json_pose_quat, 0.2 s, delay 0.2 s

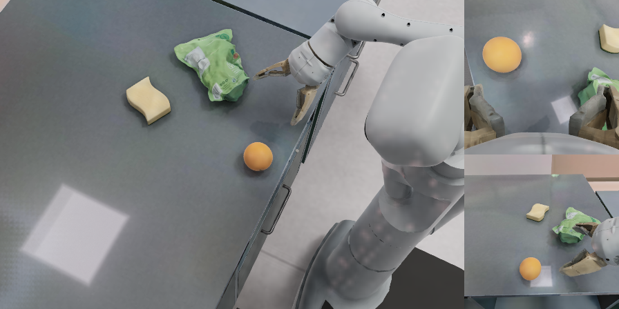R 370 -97 433, 40 61 -69, 91 -37 20, 115. Camera 163 523 1602, 18 -35 -92, -89 -46 0
{"arm": {"position": [0.370, -0.097, 0.433], "rotation": [0.138, -0.740, -0.545, -0.370], "gripper": 0.115}}

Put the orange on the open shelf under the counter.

{"arm": {"position": [0.349, -0.061, 0.411], "rotation": [0.228, -0.718, -0.523, -0.400]}}
